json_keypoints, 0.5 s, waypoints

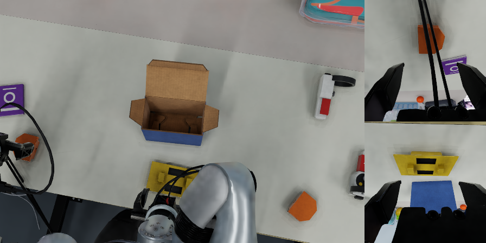R 161 16 77, 50 5 -86, -11 99 0, 81. L 172 349 80, 32 0 -95, -4 100 -1, 70. Camera 115 -26 899, 24 7 -97, 28 -96 0
{"right": {"points": [101.2, 9.6, 180.7, 166.9, -34.4, 77.2, 155.7, 66.3, 76.8]}, "left": {"points": [133.6, 348.2, 193.1, 170.2, 393.8, 79.1, 174.1, 303.7, 79.9]}}

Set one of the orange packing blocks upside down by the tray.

{"right": {"points": [101.8, 9.8, 180.8, 167.5, -34.4, 77.3, 155.8, 66.5, 76.6]}, "left": {"points": [119.9, 356.7, 184.5, 154.3, 403.8, 70.3, 159.5, 313.4, 70.5]}}
